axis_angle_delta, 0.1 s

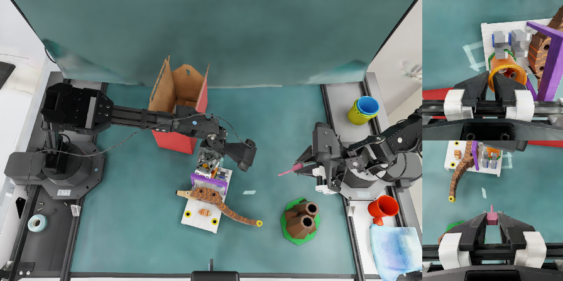R -59 -227 207, 9 61 -79, 99 -13 1, 15. L 5 8 80, -5 2 -100, -94 34 5, 3. Camera -304 -1 906, 42 1 -91, 0 -100 -1

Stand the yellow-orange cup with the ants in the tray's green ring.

right position: 0.0 0.0 0.0; rotation: 0.07 -0.09 0.99 0.1; gripper: 0.0
left position: -0.1 0.1 -0.2; rotation: 0.45 -0.89 0.09 0.3; gripper: 0.0
